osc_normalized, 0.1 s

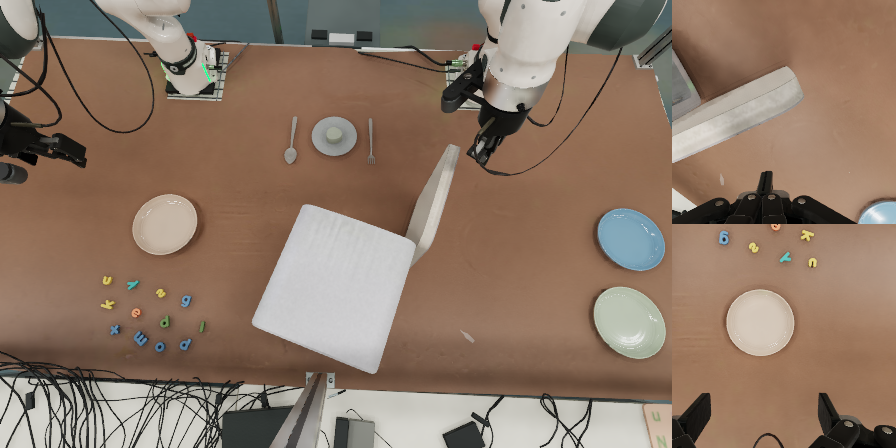R 566 -520 432, -9 -9 -99, 1 -100 8, 89. L 516 328 411, 12 13 -98, -74 68 0, 0. Camera 873 36 1030, -32 -1 -95, -4 100 0

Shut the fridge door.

[0.000, 0.000, 0.000, 0.000, 0.000, 0.000, -1.00, 0.000, 0.000, 0.000, 0.000, 0.000, 0.000, 1.00]
